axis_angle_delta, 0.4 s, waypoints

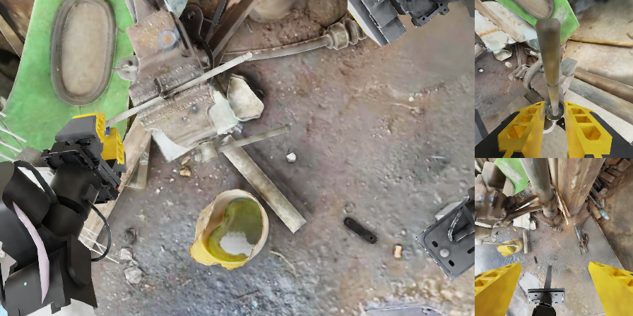R 278 -298 689, 47 -1 -88, 0 -100 1, 94. L 410 88 593, 60 -57 -56, 58 -18 80, 23. Camera 112 -94 1275, 22 9 -97, -60 -77 -21

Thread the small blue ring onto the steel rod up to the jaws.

right position: 0.0 0.0 0.0
left position: -0.1 -1.1 0.0; rotation: -0.05 0.03 1.00 1.4; gripper: 1.8
